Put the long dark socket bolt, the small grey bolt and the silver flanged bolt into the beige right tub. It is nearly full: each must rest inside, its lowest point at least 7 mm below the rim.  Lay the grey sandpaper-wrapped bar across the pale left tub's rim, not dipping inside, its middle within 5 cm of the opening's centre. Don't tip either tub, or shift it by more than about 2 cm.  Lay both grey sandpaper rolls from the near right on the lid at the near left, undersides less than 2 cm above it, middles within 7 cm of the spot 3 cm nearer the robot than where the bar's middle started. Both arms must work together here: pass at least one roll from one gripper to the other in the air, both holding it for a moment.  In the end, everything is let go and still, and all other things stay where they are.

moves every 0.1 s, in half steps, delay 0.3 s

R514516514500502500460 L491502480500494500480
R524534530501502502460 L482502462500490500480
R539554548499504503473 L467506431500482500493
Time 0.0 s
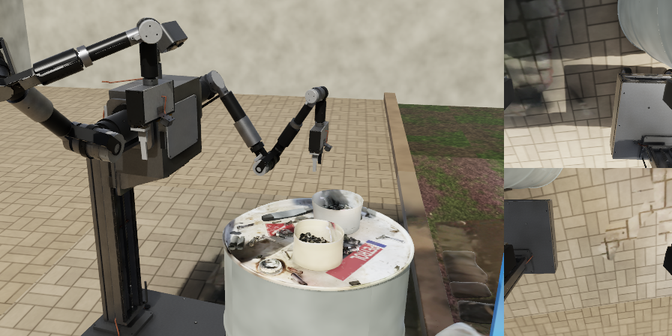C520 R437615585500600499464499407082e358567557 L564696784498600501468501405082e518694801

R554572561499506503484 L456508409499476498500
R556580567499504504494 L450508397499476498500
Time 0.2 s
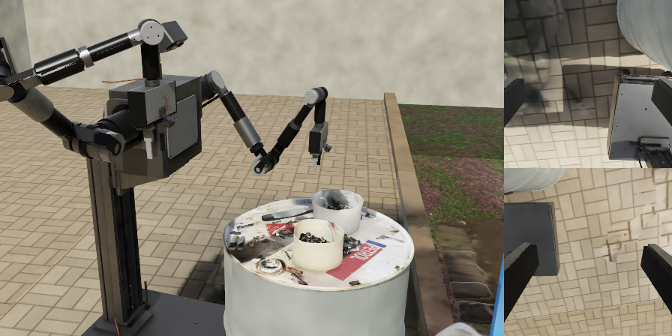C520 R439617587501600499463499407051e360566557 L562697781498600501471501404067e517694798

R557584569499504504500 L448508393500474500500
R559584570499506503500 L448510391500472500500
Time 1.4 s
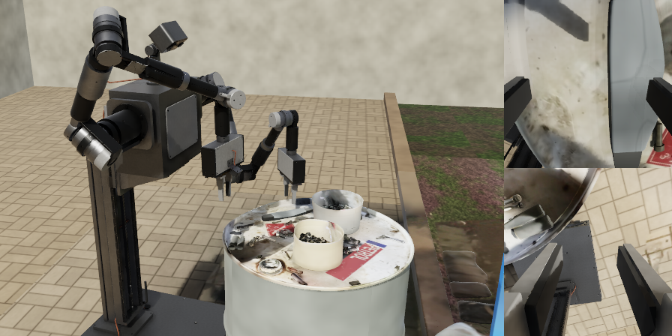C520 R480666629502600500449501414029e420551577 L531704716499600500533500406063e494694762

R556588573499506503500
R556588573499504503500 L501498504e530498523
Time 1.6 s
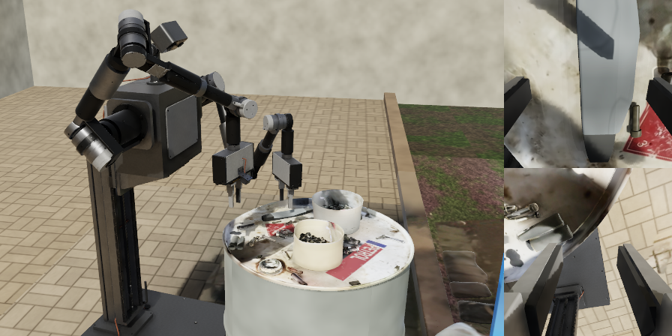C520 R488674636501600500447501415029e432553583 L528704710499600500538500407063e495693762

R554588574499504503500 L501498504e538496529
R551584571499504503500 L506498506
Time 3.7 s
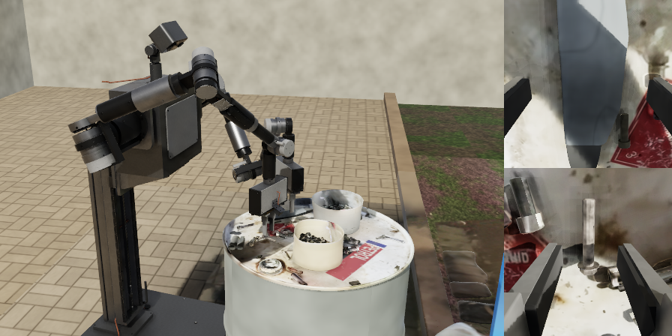C520 R512710663500600500440500420029e469578609 L529709708500600500540500408063e507692771

R500510500500500500470e506520487 L501510502500500500460e518496521
R499504503500500500470 L501504502498500501460e525492523
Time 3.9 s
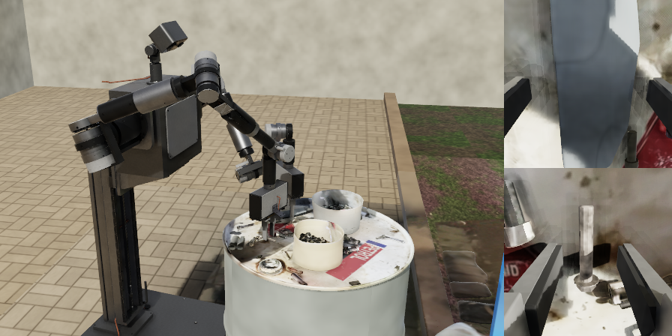C520 R512713662500600500440500420029e470580609 L530713708500600500539501408063e509692774

R501500502500500500493 L505500502499500498462
R500500500500500500493 L500502500499500498472
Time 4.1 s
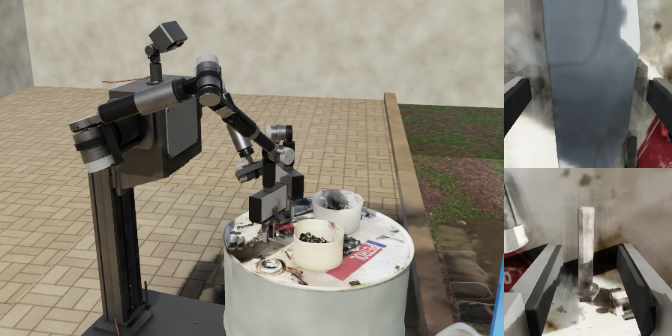C520 R512715662500600500441500419018e471582609 L529714708499600500539501408051e510692776

R500500500500500500493 L500500500500500500473
Re501508491 L500500500500500500473e510494505
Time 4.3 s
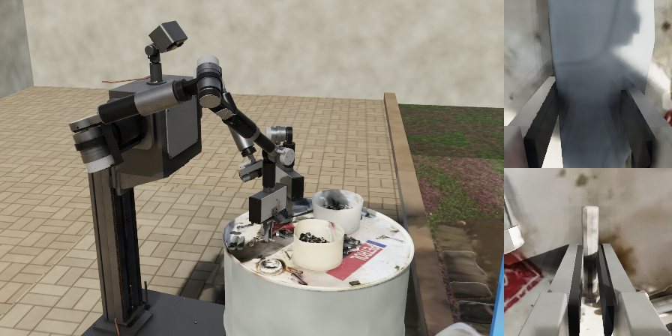C520 R512716662500600500440500420007e471583608 L529715708499600500539500408028e512692778

Re501508491 Le511494507
hold
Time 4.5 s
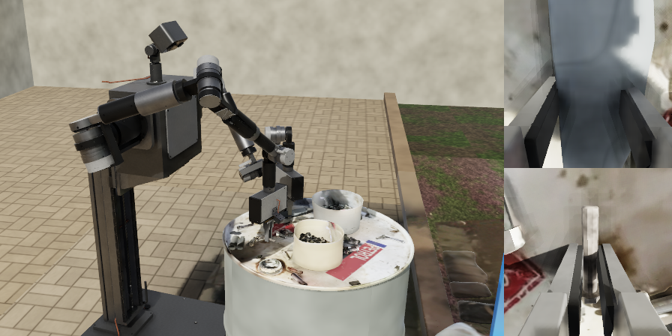C520 R512716662500600500440500420007e471583608 L530715708500600500539500408028e512692778

hold
hold
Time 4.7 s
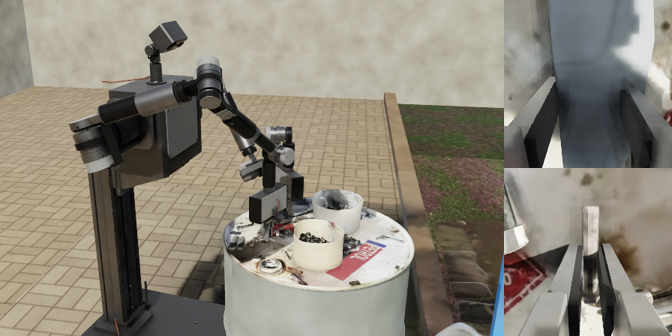C520 R512716663500600500441500419007e471583608 L529715708500600500539500408028e513691778

hold
R502474499500498500493 L500474500
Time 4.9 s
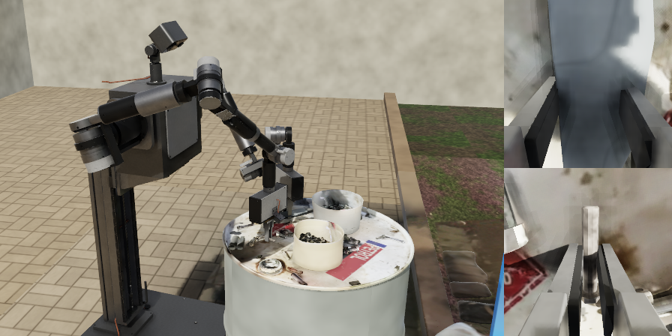C520 R512716663500600500441500420007e471583608 L530715708500600500539500408028e513691778

R504448499500496500493 L500448500
R517412489499484498493 L505412496
R525386482499472498493 L509386495e541432460
R547384470502470499493 L536382483e555410465
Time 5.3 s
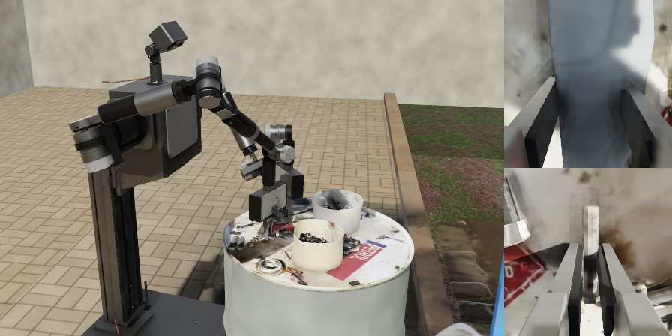C520 R512712663500600500441500419007e470582607 L530712709500600500539500408028e514690777

R563394458502470499493 L561390476
R587432441501470497493 L591432465
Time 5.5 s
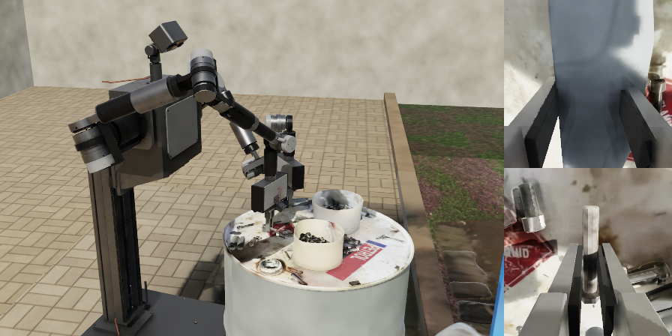C520 R513702661500600499449499414007e467578605 L530702709499600500539501408028e516685774

R602468429501470497493 L614472457
R604492422500470500493 L622490460e550404503
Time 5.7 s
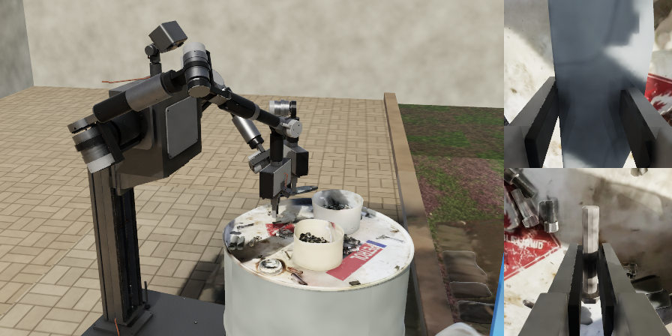C520 R518690657500600499460499408007e464575601 L535690707500600500540500408028e522675770

R606500423500470500493 L622492460e543398495
R589522436500476500493 L587510475
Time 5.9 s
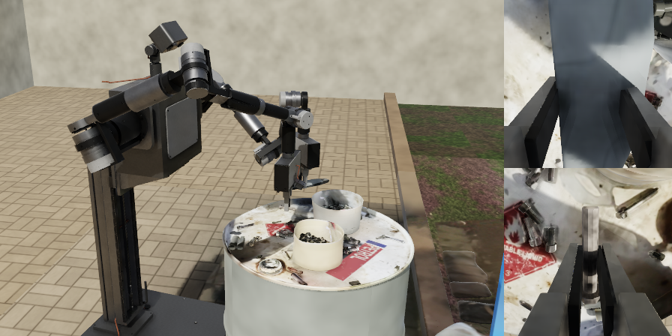C520 R528684651501600500471500404007e464576599 L545684702500600499539499408028e527666768

R573540448501482502493 L548526485
R537556472501490502493 L519528493
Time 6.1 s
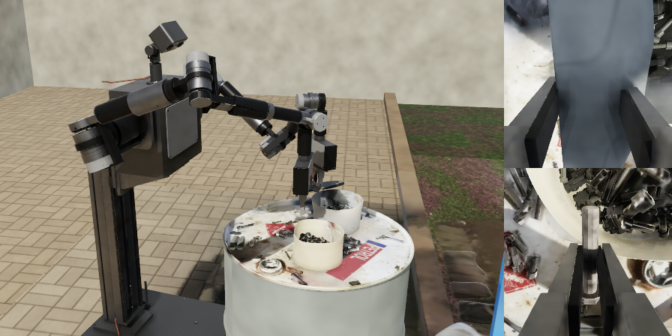C520 R540683641501600499483500401007e466582598 L558684697499600499539500408028e531657768

R509566495 L504522501
R498550501 L501512502
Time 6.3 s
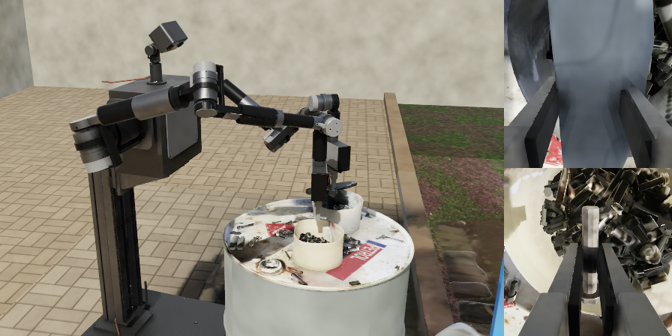C520 R549685634501600499492499400007e470589599 L566686695500600499540499408028e533651767

R497530499 L500504500e509490507
R500514500 Le508488505
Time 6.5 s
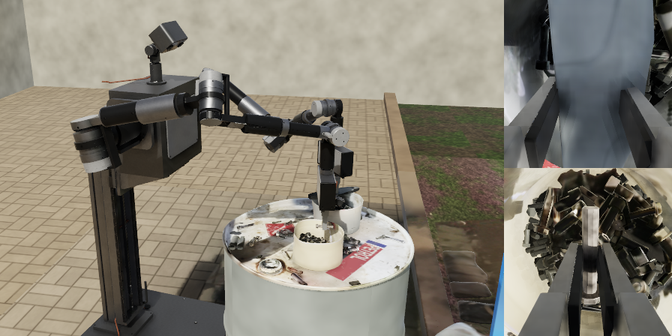C520 R552691632501600500494500400007e472594600 L567689694500600500540500408028e533652767

L503500503
L502500499
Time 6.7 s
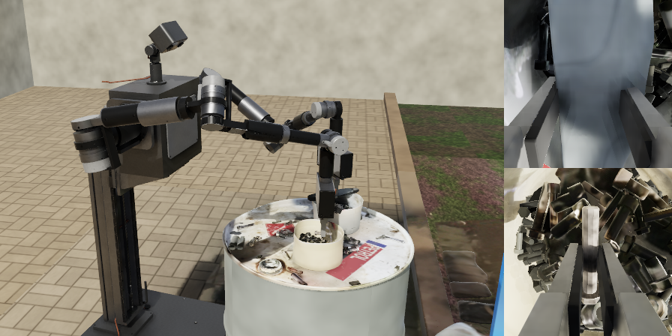C520 R552696632500600500494500400007e473597599 L567690694500600500539500408028e533652767

hold
hold
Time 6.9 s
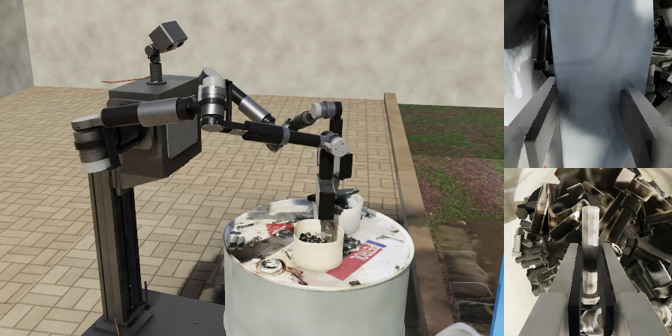C520 R552697632500600500494500400007e473597600 L567690694500600500539500408028e534651768

hold
hold
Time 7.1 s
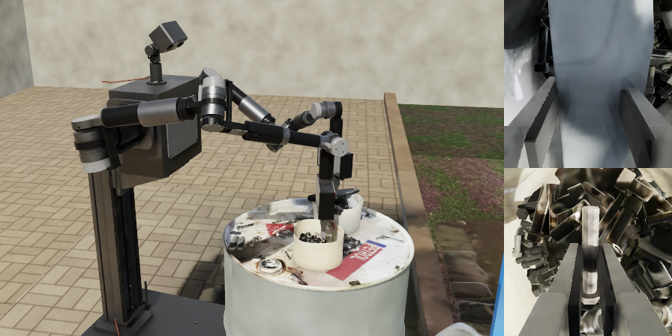C520 R552697632500600500494500400007e473597600 L567690695500600500539500408028e534651768

R500498500500500500515 L500500500500500500533
R500498500500500500515 L500498500500500500533
R500472500500500500506 L500498500500500500520
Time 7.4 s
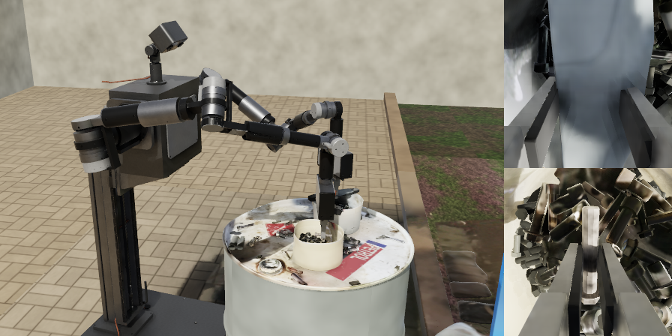C520 R552697632500600500494500400007e473597600 L567690695500600500539500408028e534651768

R499446498
R473432525499494498510 L499474503
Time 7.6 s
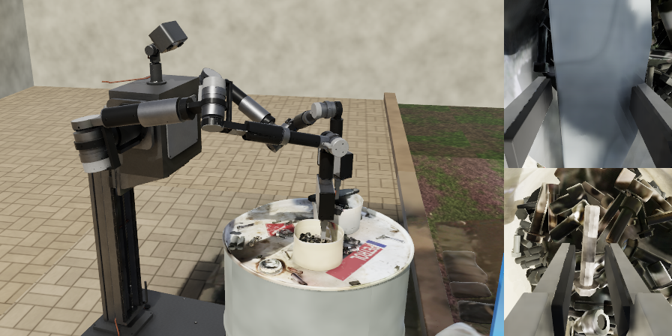C520 R552697632500600500494500400018e473597600 L567690694500600500539500408050e534651768

R444432550500488500510 L498448505
R420460572500480500500 L496454518494528496482e518490527
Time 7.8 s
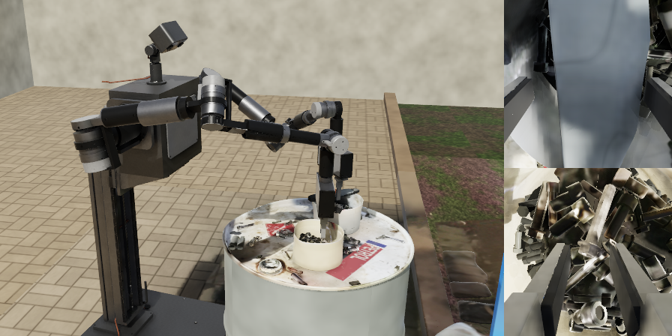C520 R552694632500600499494499400021e472595600 L567690694500600500539500408060e534651768

R407488583499474498500 L492472531488558490482e523520558
R399506586500472500500 L493490539486570486494
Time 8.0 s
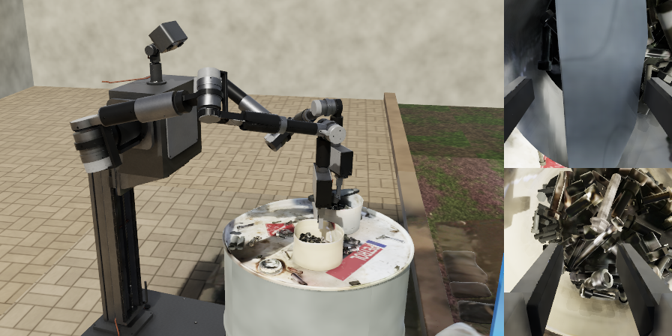C520 R548687636500600499497499400029e470589599 L567687695500600500539500408060e535650769

R401514585500474500500 L490500538484574486500
R403532584500474500500 L491502539484574486500
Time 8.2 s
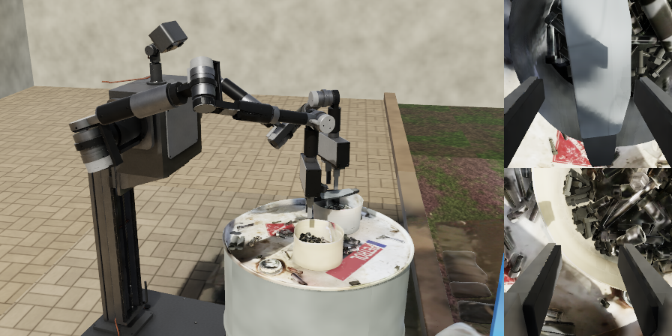C520 R538684645500600499506499400031e467583599 L566681696502600496525495403047e537649772

R406542581500472500500 L492502541484572485500
R406552581500472500500 L490502542484572485500e501544572
